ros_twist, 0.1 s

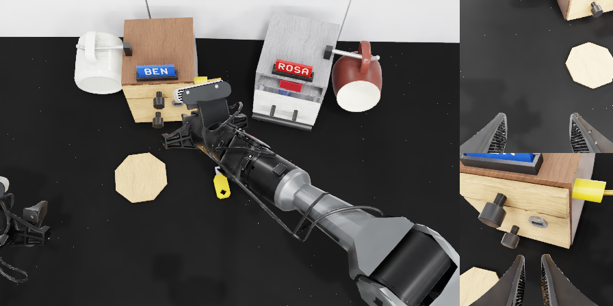R 420 48 126, 64 40 -65, 36 -91 -21, 11. L 248 292 184, 64 -13 -76, -22 -98 -1, 49. Camera 22 -14 884, 40 -1 -92, -2 -100 0

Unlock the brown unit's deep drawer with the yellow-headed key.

right_twist: {linear: {x: -0.087, y: -0.051, z: -0.061}, angular: {x: 0.46, y: 0.10, z: -0.03}}
right_gripper: {position: 0.022}
left_twist: {linear: {x: 0.000, y: 0.000, z: 0.000}, angular: {x: 0.00, y: 0.00, z: 0.00}}
left_gripper: {position: 0.048}
